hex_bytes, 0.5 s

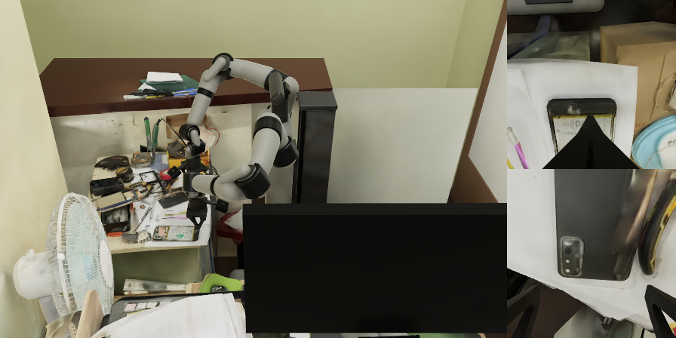R -234 1199 1649, 0 100 0, -60 0 80, 88. L -198 1193 1385, -1 100 -1, -1 -1 -100, 0. Base. Camera 1245, 0 56 83, 100 0 0

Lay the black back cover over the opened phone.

8047E584D7FE80F82A0118297A685D812820809FFF800800800
